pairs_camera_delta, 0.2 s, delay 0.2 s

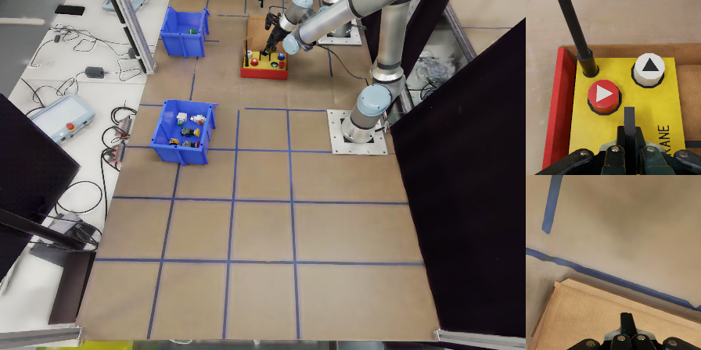R -6 -1000 1587, 4 67 74, 94 -28 20, 0. L 12 -622 1369, -53 37 76, 5 -88 47, 10. Camera 1020, 3 -46 -89

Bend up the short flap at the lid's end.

R: position x=+37 y=-9 z=+23 rotation rx=-3.5 ry=+12.3 rz=+19.4 | L: position x=+0 y=+0 z=+0 rotation rx=+0.0 ry=+0.1 rz=+0.0 grip=-10
